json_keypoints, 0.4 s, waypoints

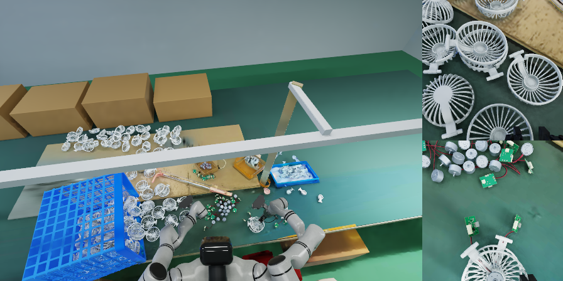R 354 -310 76, 12 12 -99, 70 -71 0, 3. L 435 165 39, 33 28 -90, 65 -76 0, 28. Camera -86 5 1393, 66 -1 -75, -4 -100 -3
{"right": {"points": [339.5, -324.1, 194.1, 345.7, -301.9, 75.7, 362.0, -318.5, 75.8]}, "left": {"points": [394.9, 130.9, 147.4, 450.8, 146.4, 39.5, 419.3, 183.0, 39.3]}}

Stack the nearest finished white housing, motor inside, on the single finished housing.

{"right": {"points": [340.8, -321.0, 178.7, 341.1, -292.7, 60.4, 369.0, -321.1, 60.3]}, "left": {"points": [396.4, 128.7, 142.6, 443.1, 155.3, 34.9, 430.2, 170.6, 34.9]}}
